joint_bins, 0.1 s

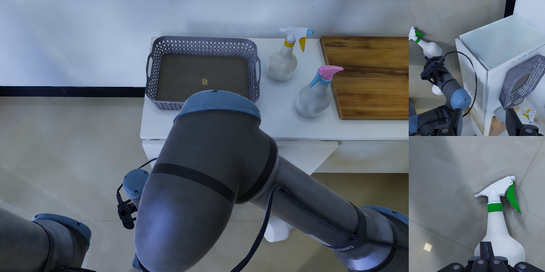R joints -21 -148 -110 -18 94 -46, 291 142 152, -11 -3 -99, 91 41 -11, 0. L joints -11 -82 -117 -115 61 17, 301 473 634, 37 -68 -63, 84 -4 54, 50. Camera 79 -4 1174, 46 -2 -89, -3 -100 1

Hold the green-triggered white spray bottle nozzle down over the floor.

128 128 128 128 128 128 116 128 128 128 128 128 128 145
